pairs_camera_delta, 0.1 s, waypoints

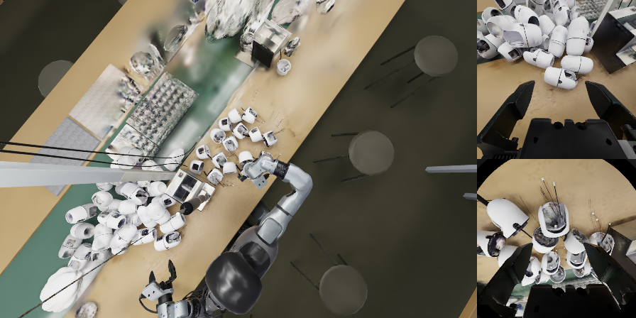R 39 47 878, -10 3 99, -79 60 -10, 82. L -318 449 794, -39 -64 66, 84 -54 -2, 82. Camera 997, 0 -8 -100

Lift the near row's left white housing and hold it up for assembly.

R: position x=+10 y=+5 z=+18 rotation rx=+0.9 ry=+2.5 rz=-6.5
